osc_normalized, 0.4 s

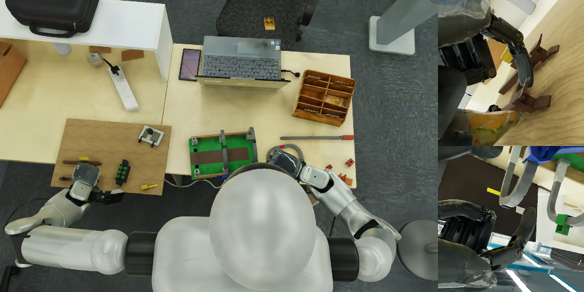R 313 -103 143, 38 54 -75, 13 77 62, 56, tips 24 100 131, 18 161 138, 2 107 74, -19 110 78, -39 109 74. L 273 548 27, 0 46 -89, -100 1 0, 29, tips 55 -111 115, 58 -147 129, 28 -105 67, 7 -114 72, -12 -119 68. Camera -21 46 1323, 33 1 -94, 3 -100 0

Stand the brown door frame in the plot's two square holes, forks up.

[0.000, 0.000, 0.000, 0.000, 0.000, 0.000, -0.31, 0.000, 0.000, 0.000, 0.000, 0.000, 0.000, 0.000, 0.000, 0.000, 0.000, 0.000, 0.000, 0.000, 0.000, 0.000, 0.002, 0.011, -0.029, 0.001, 0.001, 0.014, 0.55, 0.000, -0.011, -0.008, -0.006, 0.020, -0.003, 0.000, 0.000, 0.000, 0.000, 0.000, 0.000, 0.000, 0.000, 0.000]
